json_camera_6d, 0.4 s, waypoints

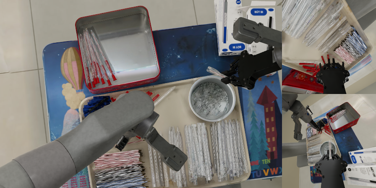R 199 -39 1080, -70 28 66, 7 -89 46, 9. L -31 103 1180, -6 25 97, -57 79 -23, 11. Camera 1198, 0 -15 -99
{"right": {"position": [0.199, -0.039, 1.080], "rotation": [-0.712, -0.369, -0.598, 0.074, -0.886, 0.458], "gripper": 0.009}, "left": {"position": [-0.031, 0.103, 1.180], "rotation": [0.819, 0.566, -0.097, -0.571, 0.787, -0.234], "gripper": 0.011}}

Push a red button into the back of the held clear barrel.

{"right": {"position": [0.199, -0.039, 1.080], "rotation": [-0.712, -0.368, -0.598, 0.072, -0.885, 0.460], "gripper": 0.000}, "left": {"position": [-0.033, 0.105, 1.174], "rotation": [0.819, 0.566, -0.096, -0.571, 0.786, -0.237], "gripper": 0.011}}
